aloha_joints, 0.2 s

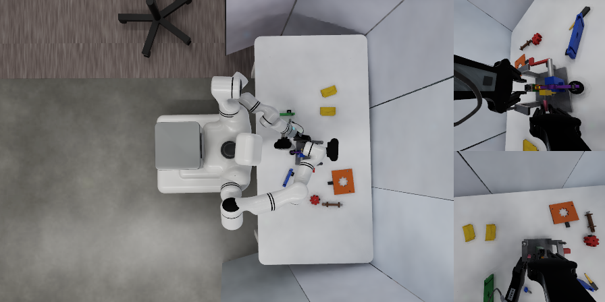R joints 92 105 -157 -51 81 63 74, 416 -11 117, 25 -1 -97, -6 -100 0, 21. L joints -6 -123 129 87 10 -38 47, 394 48 49, 67 -30 -68, -70 3 -71, 10. Camera -17 -50 2007, 0 3 -100, 100 -2 0
[-0.096, -2.148, 2.251, 1.510, 0.168, -0.668, 0.818, 0.17, 1.607, 1.830, -2.738, -0.889, 1.406, 1.093, 1.292, 0.36]

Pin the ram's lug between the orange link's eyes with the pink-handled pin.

[-0.096, -2.148, 2.251, 1.510, 0.168, -0.668, 0.818, 0.01, 1.600, 1.847, -2.744, -0.868, 1.399, 1.077, 1.283, 0.35]
